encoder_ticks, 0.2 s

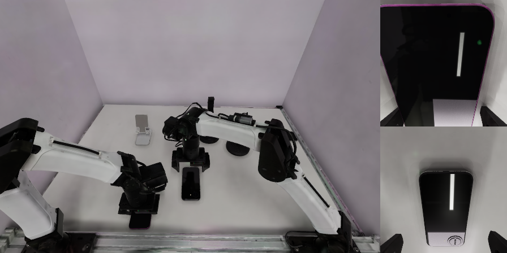R joints 58 141 132 -80 0 58, 251 7 72, 0 0 -100, 1 -100 0, 90. L joints -64 94 48 -43 0 -65, 111 173 13, 0 0 -100, 1 -100 0, 80. Camera -175 8 661, 75 0 -66, 1 -100 1
2710,3658,3546,1134,2051,2702,90,1322,3123,2589,1556,2053,1305,80

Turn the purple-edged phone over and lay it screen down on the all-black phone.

2700,3582,3428,1224,2032,2677,94,1323,3122,2583,1554,2052,1299,58
